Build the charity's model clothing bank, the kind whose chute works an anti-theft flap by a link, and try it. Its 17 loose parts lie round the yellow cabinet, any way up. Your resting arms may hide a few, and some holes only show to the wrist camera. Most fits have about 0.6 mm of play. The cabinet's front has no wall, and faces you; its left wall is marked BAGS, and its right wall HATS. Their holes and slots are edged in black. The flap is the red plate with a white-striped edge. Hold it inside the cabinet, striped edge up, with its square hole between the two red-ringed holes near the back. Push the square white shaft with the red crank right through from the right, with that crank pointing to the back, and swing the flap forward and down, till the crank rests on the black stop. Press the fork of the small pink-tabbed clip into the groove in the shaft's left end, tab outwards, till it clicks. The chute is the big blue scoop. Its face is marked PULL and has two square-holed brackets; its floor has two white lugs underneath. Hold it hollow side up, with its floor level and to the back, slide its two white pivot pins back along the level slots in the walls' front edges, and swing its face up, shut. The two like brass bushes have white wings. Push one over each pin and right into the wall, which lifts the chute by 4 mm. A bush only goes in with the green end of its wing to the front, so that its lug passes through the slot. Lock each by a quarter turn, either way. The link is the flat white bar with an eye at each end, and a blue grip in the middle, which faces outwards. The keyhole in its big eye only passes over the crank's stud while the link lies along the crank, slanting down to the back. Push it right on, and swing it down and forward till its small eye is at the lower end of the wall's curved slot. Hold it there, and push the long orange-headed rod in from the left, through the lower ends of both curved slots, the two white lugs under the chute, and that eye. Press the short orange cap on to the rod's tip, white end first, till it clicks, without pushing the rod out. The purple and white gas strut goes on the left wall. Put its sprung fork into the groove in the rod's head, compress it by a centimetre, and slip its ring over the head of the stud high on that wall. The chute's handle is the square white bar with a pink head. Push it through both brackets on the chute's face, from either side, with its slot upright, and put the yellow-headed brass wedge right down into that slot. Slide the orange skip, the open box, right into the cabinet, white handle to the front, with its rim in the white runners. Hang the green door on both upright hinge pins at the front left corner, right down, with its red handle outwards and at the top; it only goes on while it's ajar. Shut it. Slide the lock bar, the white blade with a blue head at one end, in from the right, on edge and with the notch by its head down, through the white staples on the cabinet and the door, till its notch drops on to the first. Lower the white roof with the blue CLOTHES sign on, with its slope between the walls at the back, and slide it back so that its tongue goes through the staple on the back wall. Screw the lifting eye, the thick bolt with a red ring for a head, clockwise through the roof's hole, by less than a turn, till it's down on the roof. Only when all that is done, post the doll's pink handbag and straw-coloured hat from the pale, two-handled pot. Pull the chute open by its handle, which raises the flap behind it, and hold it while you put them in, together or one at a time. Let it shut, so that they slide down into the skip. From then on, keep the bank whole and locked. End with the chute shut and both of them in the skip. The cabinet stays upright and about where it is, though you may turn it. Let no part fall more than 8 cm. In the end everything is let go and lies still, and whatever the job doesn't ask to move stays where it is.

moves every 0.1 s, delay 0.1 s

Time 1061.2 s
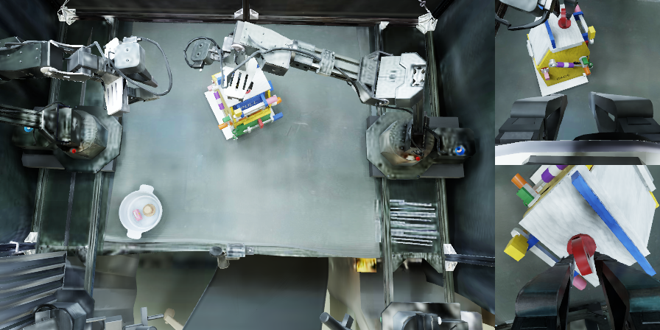C580 R497708339501600502526497597017 L449688326565576506488502599022

R499500500500503500500
hold
R499500499500502501507
R499500499500502501514
